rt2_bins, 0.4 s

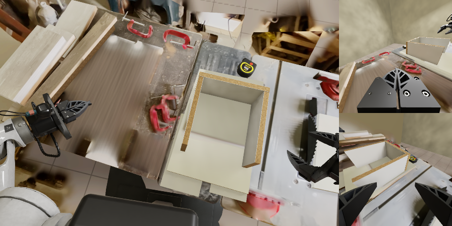R 287 -383 177, 58 58 -57, 71 -70 1, 89. L 314 259 181, 66 -68 -32, -73 -68 -9, 0. Camera 107 -28 801, 33 5 -94, 15 -99 0

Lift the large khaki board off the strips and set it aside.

0 130 131 121 128 128 136 1 133 114 121 130 129 119 255
